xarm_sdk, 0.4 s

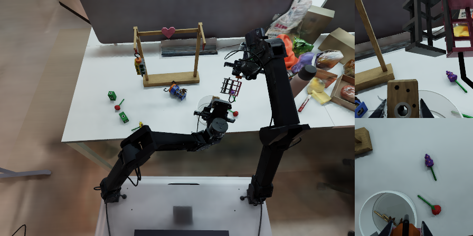R 445 -237 269, 43 3 -90, -18 -98 -12, 25. L 361 -141 176, 98 -15 -12, -17 -98 -14, 28. Camera -95 13 865, 48 2 -87, 1 -100 -1
right.set_servo_cartesian([444.8, -236.5, 268.6, -172.1, -24.6, -13.7])
right.set_gripper_position(239)
left.set_servo_cartesian([360.8, -141.5, 176.2, -131.7, -79.5, -57.7])
left.set_gripper_position(273)

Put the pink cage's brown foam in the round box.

right.set_servo_cartesian([443.4, -235.7, 264.9, -172.3, -23.9, -13.0])
right.set_gripper_position(0)
left.set_servo_cartesian([376.7, -142.8, 150.9, -132.9, -79.5, -56.5])
left.set_gripper_position(257)
